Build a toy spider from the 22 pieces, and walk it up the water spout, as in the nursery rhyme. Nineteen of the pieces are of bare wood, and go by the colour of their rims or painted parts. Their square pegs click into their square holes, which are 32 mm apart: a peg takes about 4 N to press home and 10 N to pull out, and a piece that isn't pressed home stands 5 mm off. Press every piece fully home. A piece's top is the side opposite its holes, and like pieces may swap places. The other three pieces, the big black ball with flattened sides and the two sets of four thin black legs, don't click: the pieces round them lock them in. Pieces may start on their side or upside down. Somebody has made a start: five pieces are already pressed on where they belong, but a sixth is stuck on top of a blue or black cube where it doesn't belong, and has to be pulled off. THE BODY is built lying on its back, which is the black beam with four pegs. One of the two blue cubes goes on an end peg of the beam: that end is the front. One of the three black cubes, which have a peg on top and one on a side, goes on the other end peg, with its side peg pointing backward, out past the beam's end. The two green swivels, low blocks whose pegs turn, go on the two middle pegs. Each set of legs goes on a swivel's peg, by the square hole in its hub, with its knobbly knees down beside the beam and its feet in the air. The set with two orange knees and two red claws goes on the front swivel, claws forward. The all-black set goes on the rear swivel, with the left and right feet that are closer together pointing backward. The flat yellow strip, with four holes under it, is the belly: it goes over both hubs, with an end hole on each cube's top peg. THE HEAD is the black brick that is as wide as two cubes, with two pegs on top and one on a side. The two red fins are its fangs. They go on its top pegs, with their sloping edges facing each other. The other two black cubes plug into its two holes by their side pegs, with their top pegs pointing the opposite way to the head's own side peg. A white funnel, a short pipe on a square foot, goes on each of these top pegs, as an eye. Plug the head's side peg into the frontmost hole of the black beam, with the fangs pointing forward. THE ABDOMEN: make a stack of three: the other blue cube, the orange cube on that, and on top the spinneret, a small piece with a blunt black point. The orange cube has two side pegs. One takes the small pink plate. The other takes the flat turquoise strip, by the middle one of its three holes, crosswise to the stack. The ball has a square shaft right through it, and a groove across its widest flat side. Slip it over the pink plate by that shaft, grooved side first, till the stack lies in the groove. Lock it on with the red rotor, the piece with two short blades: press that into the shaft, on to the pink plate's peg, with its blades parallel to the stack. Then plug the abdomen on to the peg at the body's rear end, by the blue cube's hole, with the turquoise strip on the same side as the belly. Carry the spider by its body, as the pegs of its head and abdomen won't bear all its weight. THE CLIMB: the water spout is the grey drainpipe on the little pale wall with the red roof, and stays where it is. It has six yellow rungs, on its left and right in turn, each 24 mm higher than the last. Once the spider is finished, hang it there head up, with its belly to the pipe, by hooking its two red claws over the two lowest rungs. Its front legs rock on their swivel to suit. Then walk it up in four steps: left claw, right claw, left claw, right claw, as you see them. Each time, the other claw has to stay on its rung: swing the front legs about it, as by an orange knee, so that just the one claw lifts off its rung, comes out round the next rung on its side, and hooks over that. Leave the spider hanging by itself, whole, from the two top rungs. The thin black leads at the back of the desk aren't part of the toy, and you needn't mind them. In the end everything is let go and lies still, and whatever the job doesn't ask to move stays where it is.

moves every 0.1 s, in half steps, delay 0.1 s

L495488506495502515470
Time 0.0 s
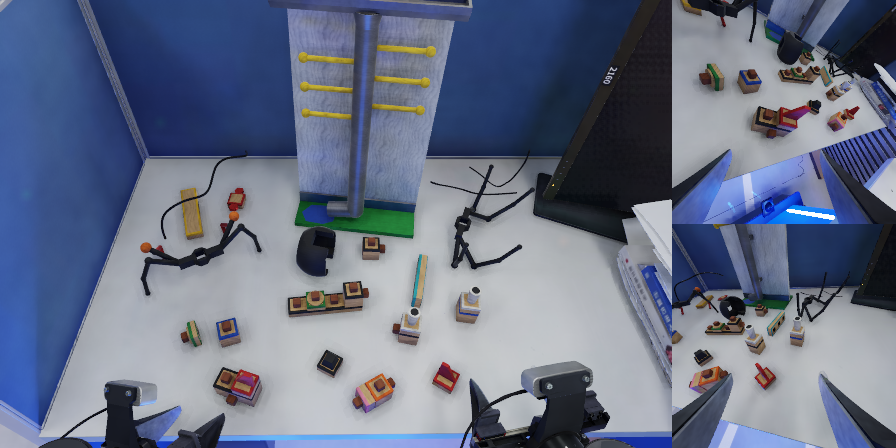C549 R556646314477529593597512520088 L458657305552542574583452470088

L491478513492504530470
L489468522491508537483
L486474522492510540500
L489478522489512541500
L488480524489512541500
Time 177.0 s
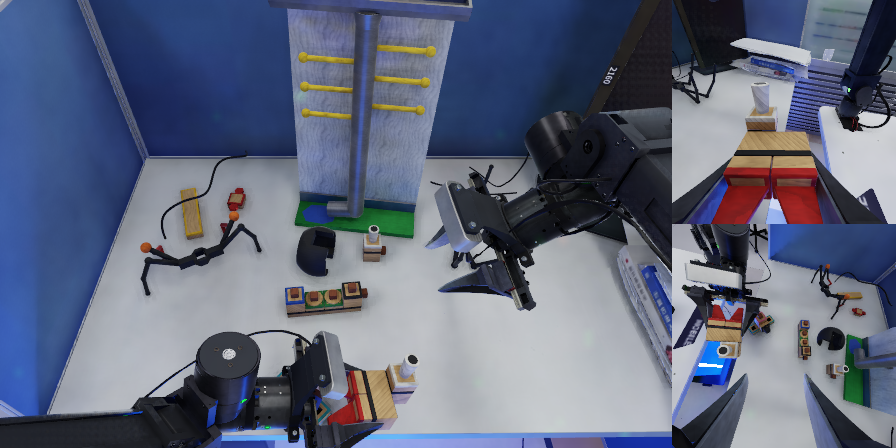C549 R530614334425566497485487598057 L515642304596524513515490402063

R450498536521484503500
R450498536520484504500
R443496538522482506500
R440500538522482506500
R448512545516488506500
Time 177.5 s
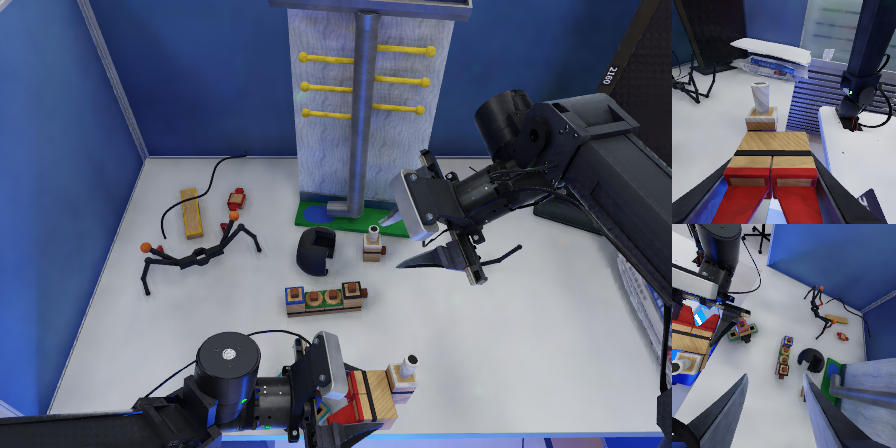C549 R516613343422563496471470591057 L515642304596524513515490402063

R453522554510492506500
R455528559508494507500
R473538559500500506500
R493546560493506505500
R506552561489510504500
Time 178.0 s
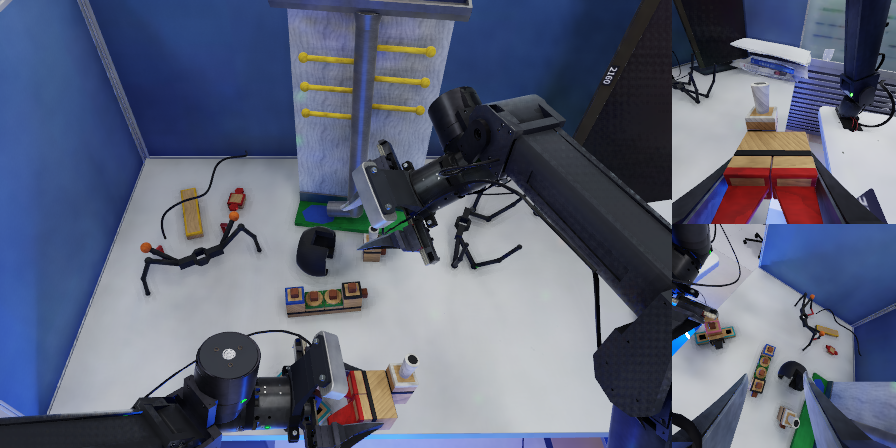C549 R507620354419558494469465588057 L515642304596524513515490402063

R507534541493508502500
R511532536492508503500
R516540543489510504500
R524558552485514503500
R520540535490510499500
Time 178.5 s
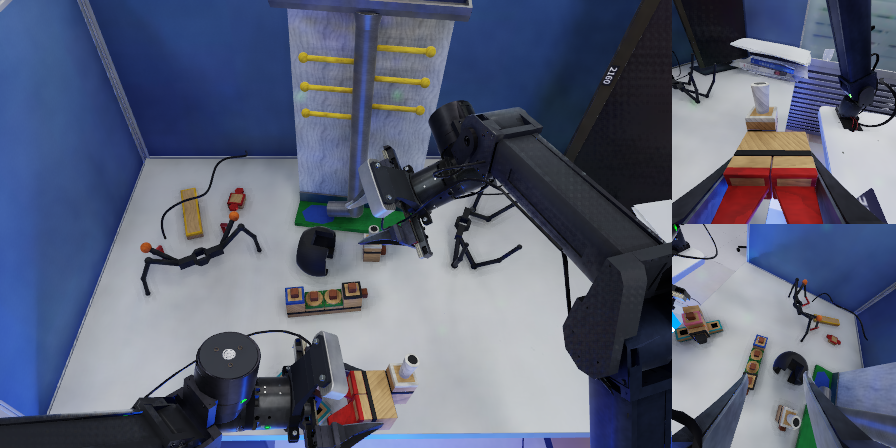C549 R510631364417555495476472593057 L515642304596524513515490402063

R518534531490508502500
R521540537487510502500
R527554539483512501500
R534560540483514501500
R532556536483514504500
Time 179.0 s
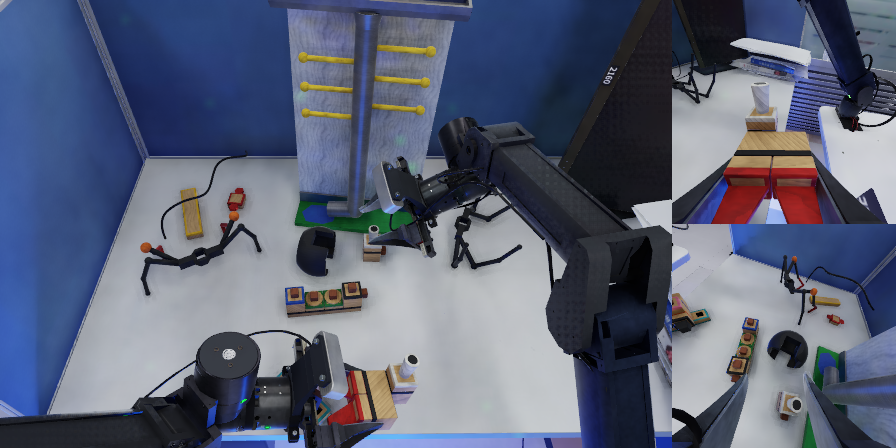C549 R515642373415553496484482597057 L515642304596524513515490402063

R522536524489510504500
R519532521490508502500
R523534525492508503500
R529550525487510502500
R532550525487512502500
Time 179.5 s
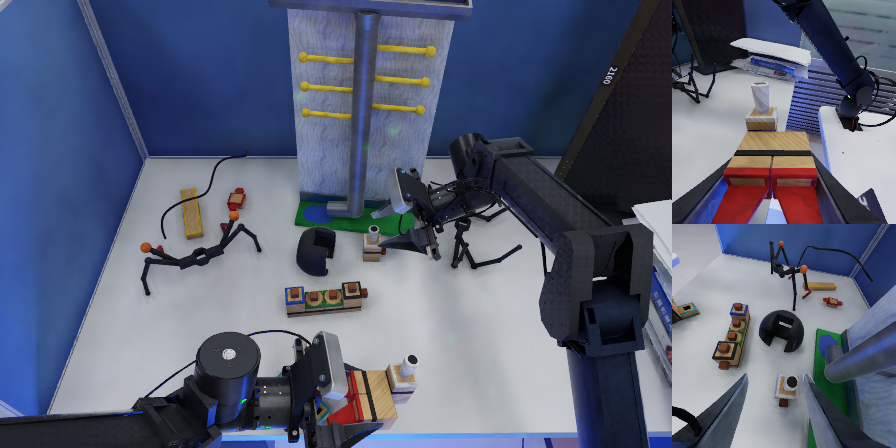C549 R520652378413549497491491599057 L515642304596524513515490402063

R520528517493508502500
R515522513493506502500
R514524512493506502500
R516528512492506501500
R518524510494506500500
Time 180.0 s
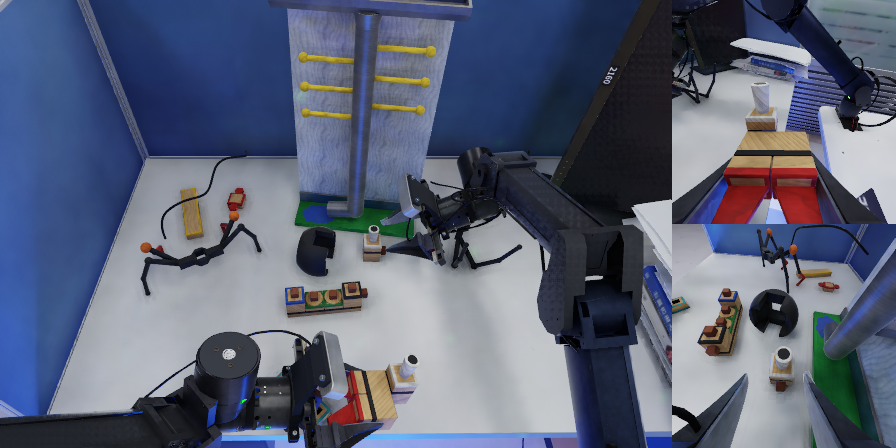C549 R525659382412547499497497600057 L515642304596524513515490402063

R508518507
R498516506
R495518503496502499500
R493518502
R493518505
